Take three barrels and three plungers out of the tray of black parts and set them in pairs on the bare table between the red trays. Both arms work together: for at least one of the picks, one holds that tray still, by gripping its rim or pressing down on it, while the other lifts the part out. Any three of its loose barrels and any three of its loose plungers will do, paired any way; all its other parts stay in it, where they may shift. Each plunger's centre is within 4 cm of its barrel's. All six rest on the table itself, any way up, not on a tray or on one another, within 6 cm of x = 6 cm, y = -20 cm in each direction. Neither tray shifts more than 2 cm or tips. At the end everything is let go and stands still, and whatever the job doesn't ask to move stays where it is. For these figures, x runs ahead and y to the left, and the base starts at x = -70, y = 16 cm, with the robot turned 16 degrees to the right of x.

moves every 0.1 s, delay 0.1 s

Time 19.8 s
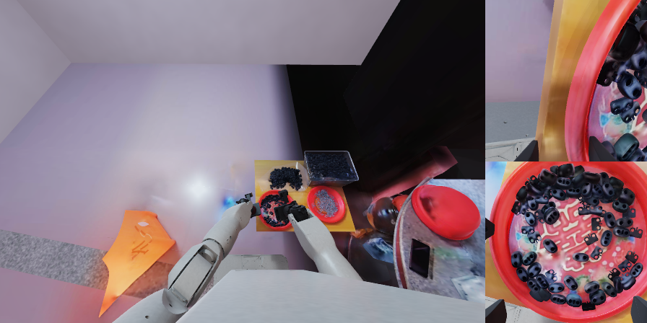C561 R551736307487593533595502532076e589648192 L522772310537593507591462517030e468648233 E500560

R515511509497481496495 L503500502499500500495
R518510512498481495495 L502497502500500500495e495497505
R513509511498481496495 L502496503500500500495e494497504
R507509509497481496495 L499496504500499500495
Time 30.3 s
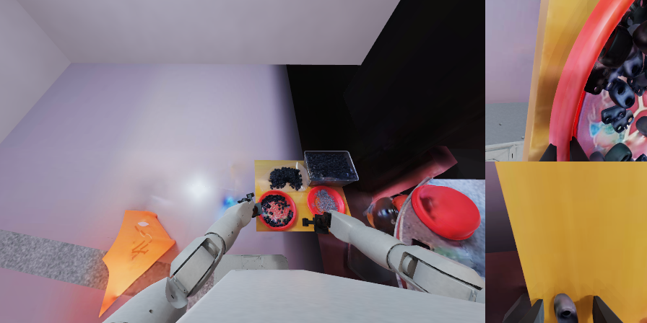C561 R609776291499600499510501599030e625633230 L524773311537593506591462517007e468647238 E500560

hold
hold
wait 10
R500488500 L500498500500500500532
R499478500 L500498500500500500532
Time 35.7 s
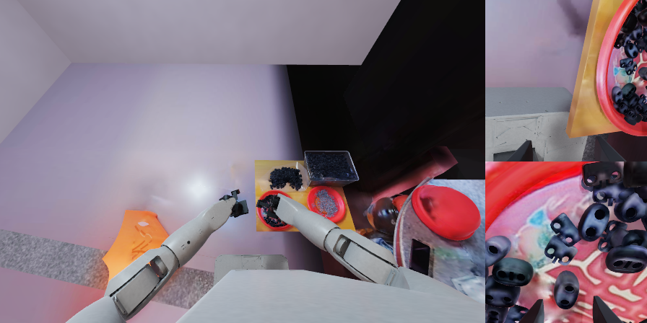C561 R545771311500600500534500594030e587644242 L503750307537593507591462517037e429645226 E500560

R501498500 L501498500
L501498500
L501498500
L501498500
L501498500
L501498500
L501498500
R500500500499503501500 L500498500
R501502500498506501500 L500498500
R501504500499507501500 L500498499
R497505498499507501500 L500498500
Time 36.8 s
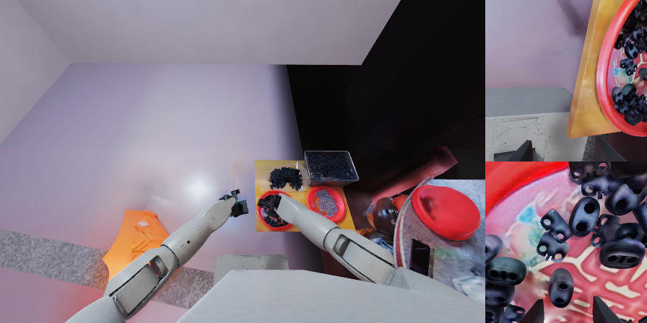C561 R546772311499600499539501592030e586645242 L503749308537593507591462517037e429645226 E500560

R495505497499507500500
R495504497500507500500 L500498499
R495502498500506500500 L500498500
R497502497499506500500
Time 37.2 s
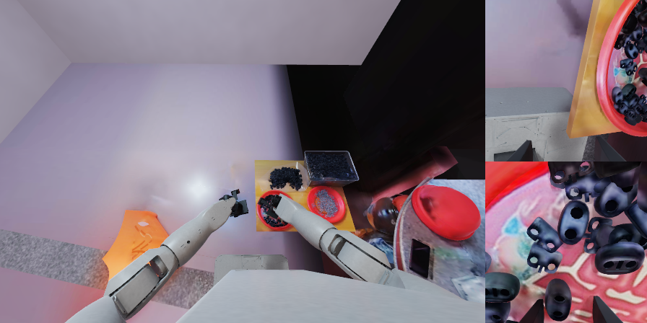C561 R546774311499600499548501588030e583645241 L503749308537593507591462517037e429645226 E500560

R498500498499504500479 L500498499
R497499499500501500479 L499498500
R498498499500500500489
R498498500500500500495 L500498500
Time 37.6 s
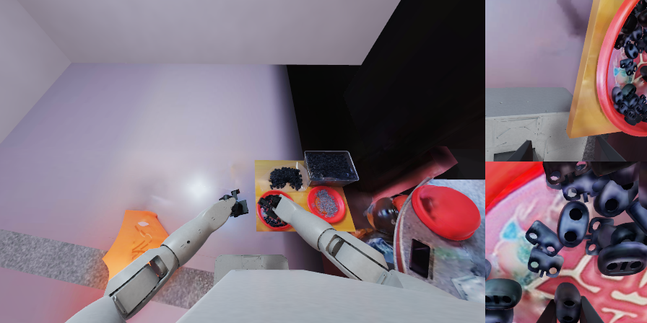C561 R546775311499600499552501585014e581646241 L503749308537593507591462517037e429645226 E500560

R498493499500500500495 L500498500
R498488500500500500495 L500498500
R499482500500500501504 L500498500
R504478500 L500498500
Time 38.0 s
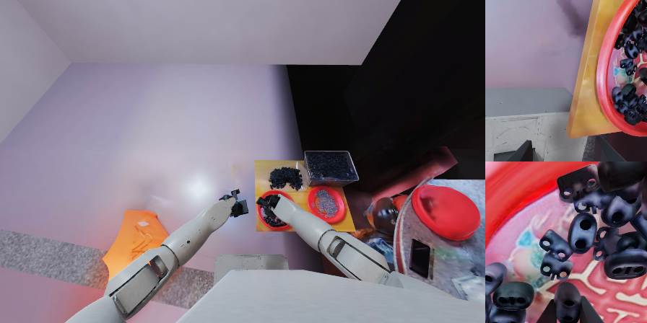C561 R543772311498600499552502585014e583646240 L503749308537593507591462517037e429645226 E500560

R508480499 L500498500
R508483499 L500498500
R504490499 L500498500
R502495499 L500498500
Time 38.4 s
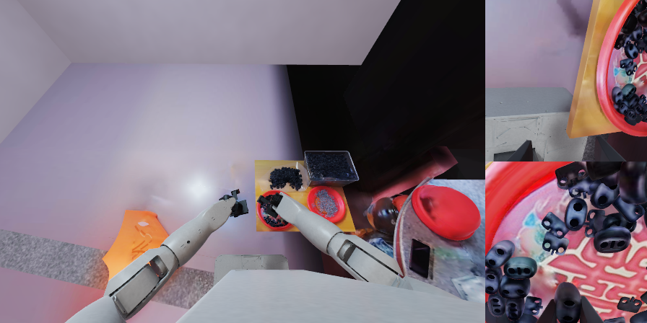C561 R544766311498600499552501585014e589645237 L503749308537593507591462517037e429645226 E500560

R501498499 L500498500
R501498499 L500498500
R501498499 L500498500
R501498499 L500498500
R502498499 L500498500
R502498499
R501498500
L500498500
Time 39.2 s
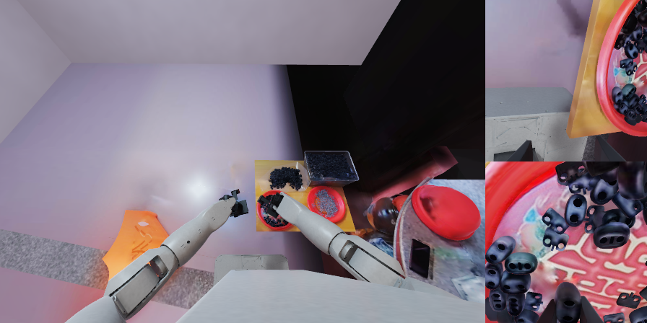C561 R545765311498600499552502585014e590645237 L503749308537593507591462517037e429645226 E500560

L500498500
R499498500 L500498500
R500498500 L500498500
R509497497 L500498500
R518497494 L500498500
R537497487 L500498500
R552498483500499498500 L500498500
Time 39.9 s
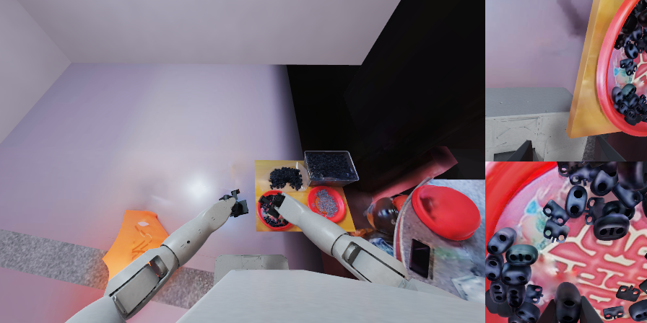C561 R547764309497600499552502585014e594645235 L503749308537593507591462517037e429645226 E500560

R561498479 L500498500
R561498480 L500498500
R557497480 L500498500
R554496481 L500498500
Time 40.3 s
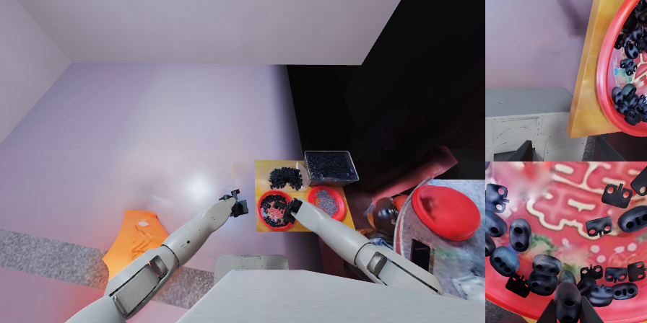C561 R569764302499600499552501586014e609642228 L503749308537593507591462517037e429645226 E500560

R551497482501499500500 L500498500
R550499482 L500498500
R542503485 L500498500
R534506488 L500498500
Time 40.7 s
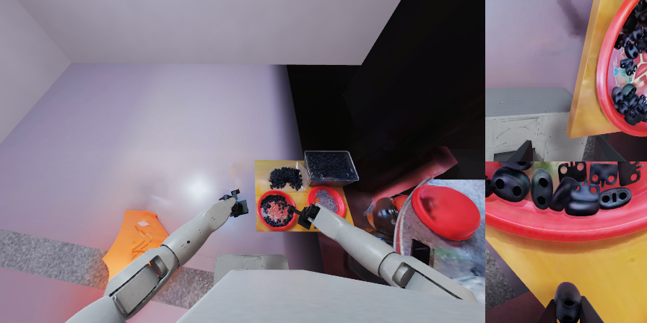C561 R588764295499600500551501586014e620637222 L503749308537593507591462517037e429645226 E500560

R522510493500500499500 L500498500
R513513495 L500498500
R505514499 L500498500
R499515500 L500498500
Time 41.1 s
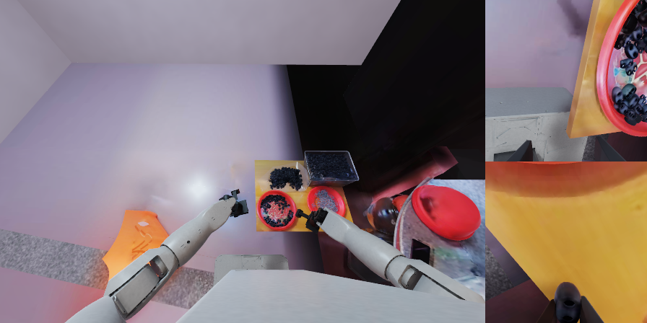C561 R598769291500600499551501586014e622637221 L503749308537593507591462517037e429645226 E500560

R497512502 L500498500
R496509503 L500498500
R498506503 L500498500
R498505503 L500498500
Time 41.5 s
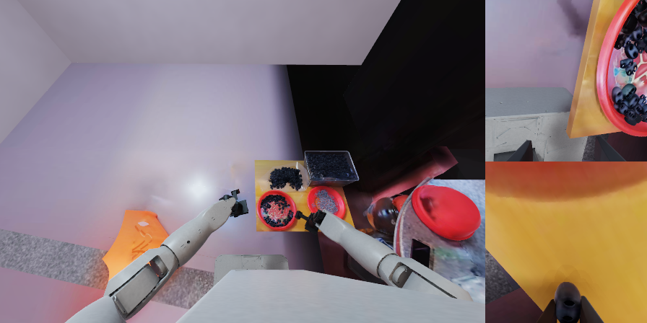C561 R598774291500600498552501586014e618639222 L503749308537593507591462517037e429645226 E500560

R498502503501499500522 L500498500
R497499503501499500522 L500498500
R497498502501499500515 L500498500
R498498502 L500498500
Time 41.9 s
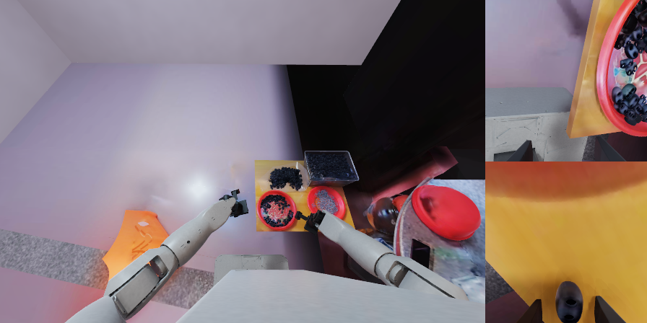C561 R598776291500600498551501586033e617639223 L503749308537593507591462517037e429645226 E500560

R498498503 L500498500
R498498502 L500498500
R498498502 L500498500
R498498501 L500498500
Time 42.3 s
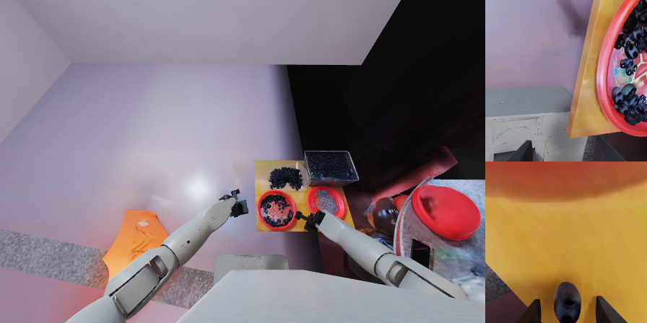C561 R598776291500600499551501586034e617639223 L503749308537593507591462517037e429645226 E500560

R498498501 L500498500
R499498501 L500498500
R500498500 L500498500
R500498500 L500498500
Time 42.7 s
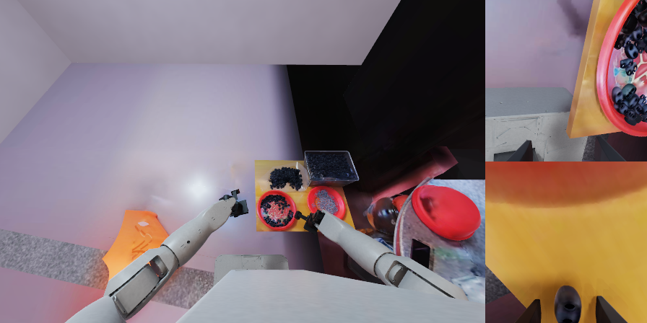C561 R598776291500600499551501586034e617639223 L503749308537593507591462517037e429645226 E500560

R501498500 L500498500
R501498500 L500498500
R501498500 L500498499
R500498500 L500498500
R500498500 L500498500
R500498500 L500497500
R500498500 L500498500
R500498500 L500498500
R500489500500501500500 L500498500
R500480500 L500498500
R497476502500507500500 L501498500
R501477503500512500500 L500498500
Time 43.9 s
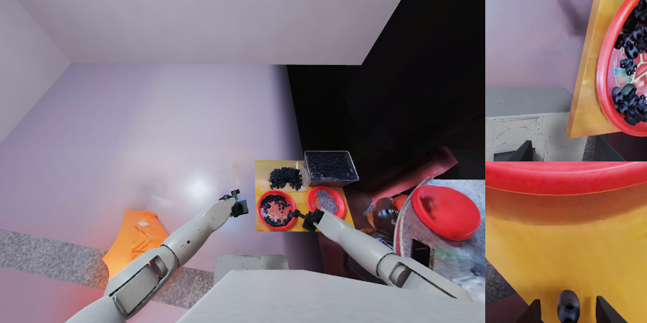C561 R594771293499600501552500585034e618638222 L503749308537593507591462517037e429645226 E500560

R493482505499515500500 L500498500
R485486507499515500500 L500498500
R475491513500516500500 L500498500
R466494516500517501500 L500498500
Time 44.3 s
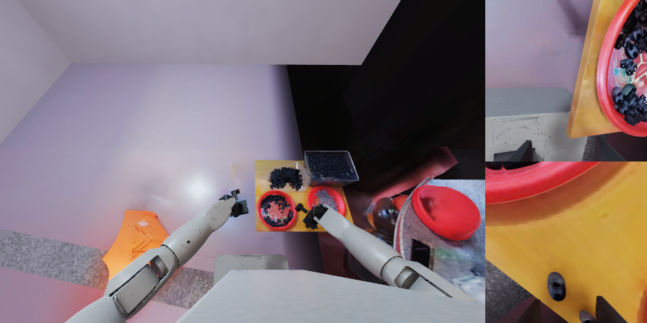C561 R594764297501600500569499572034e618639219 L503749308537593507591462517037e429645226 E500560

R464498516499518502500 L500498500
R465500515499518502500 L500498500
R469501514499518501500 L500498500
R468501515499518501500 L500498500
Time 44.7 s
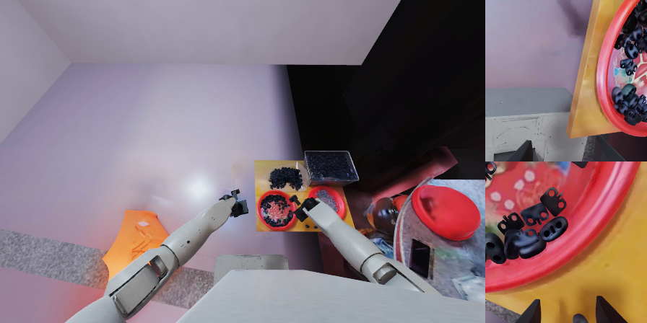C561 R583763306501600501585499553034e605644221 L503749308537593507591462517037e429645226 E500560

R466501515499518502500 L500498500
R465501515499518502500 L500498500
R467502515499518502500 L500498500
R477500519500516500500 L500498500
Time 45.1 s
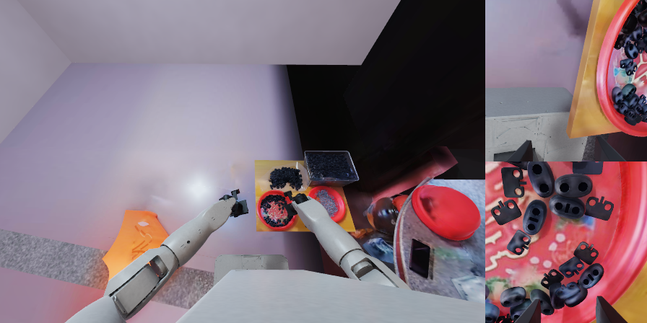C561 R570765310499600500596501529034e591648224 L503749308537593507591462517037e429645226 E500560

R488498519501512499500 L500498500
R485502510500509501500 L500498500
R483506505499508502500 L500498500
R488508501499507501500 L500498500
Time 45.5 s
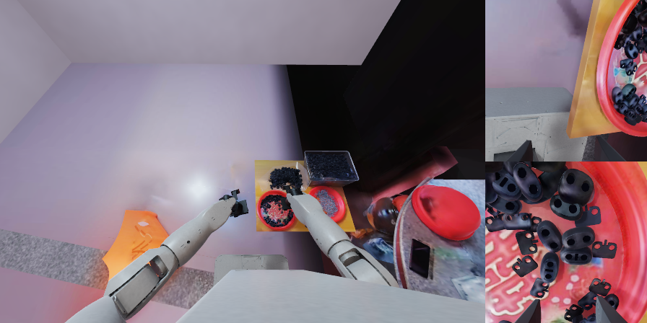C561 R566765318500600501599500513034e583648231 L503749308537593507591462517037e429645226 E500560

R492504502499506500500 L500498500
R496504500500506500500e497497507 L500498500
R497504502500506501500e499496508 L500498500
R501502501500504500500 L500498500
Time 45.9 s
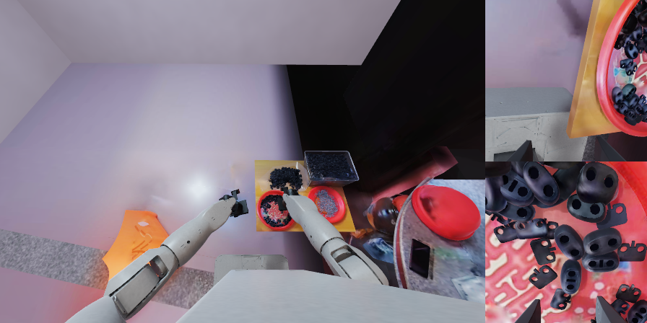C561 R562769317499600500600501504034e578648233 L503749308537593507591462517037e429645226 E500560

R507502501500505499500 L500497500
R502503500500507500500 L500498500
R499504497499508500500
R495503498499507501500 L500498500
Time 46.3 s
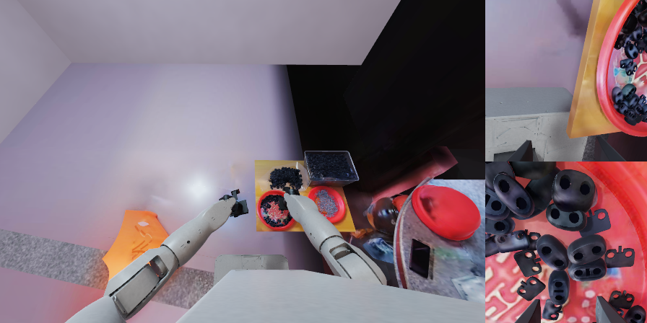C561 R565771318501600500600499496034e576648234 L503749308537593507591462517037e429645226 E500560

R494501499500504501500e500497503 L500498500
R497499500e504497502 L500498500
R502498500 L500498500
R508497501 L500498500
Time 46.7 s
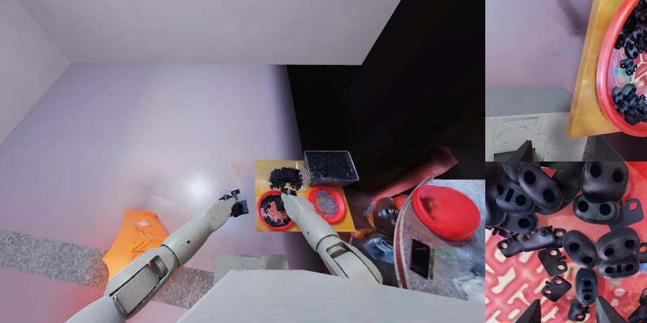C561 R561772317499600500600501491034e575648235 L503749308537593507591462517037e429645226 E500560

R507498501 L500498500
R505498500 L500498500
R503498500 L500498500
R501498500 L500498500
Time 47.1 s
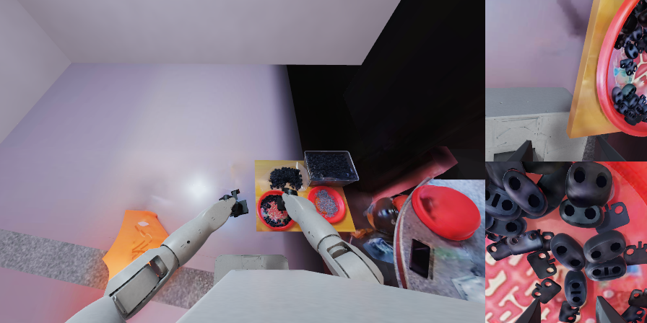C561 R562772317499600500600501491034e575648235 L503749308537593507591462517037e429645226 E500560

L500498500
R500498500 L500498500
R500498500 L500498500
R500498500 L500498500
R500498500 L500498500
R500498500 L500498500
R500498500 L500498500
R500498500 L500498500
R500498500 L500498500
R501499500501503500500 L500498500
R503501500501506499500 L500498500
R501503499501507499500 L500498500
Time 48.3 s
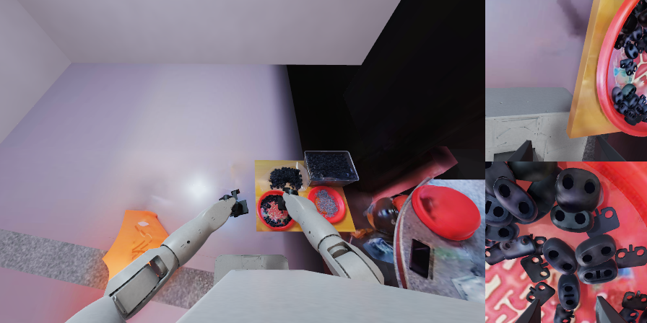C561 R564772319500600501599500489034e575648235 L503749308537593507591462517037e429645226 E500560

R495505497500506501500 L500498500
R491504497500506502500 L500498500
R492503498499507501500 L500498500
R495502498499507500500 L500498500
